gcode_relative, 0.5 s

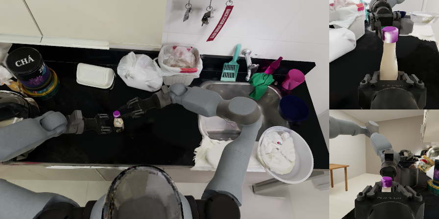R 420 100 389, -34 94 -3, 94 34 0, 28. L 420 101 284, 21 -84 -50, -97 -25 -1, 44. Camera -7 3 1296, 44 -11 -89, -6 -99 10

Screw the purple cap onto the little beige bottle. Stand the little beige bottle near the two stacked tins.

T1 G91 G1 X0.2 Y0.3 Z-11.7 A0.0 B0.0 C0.0 S0.0
T2 G91 G1 X0.0 Y0.0 Z0.0 A0.0 B0.0 C0.0 S0.0
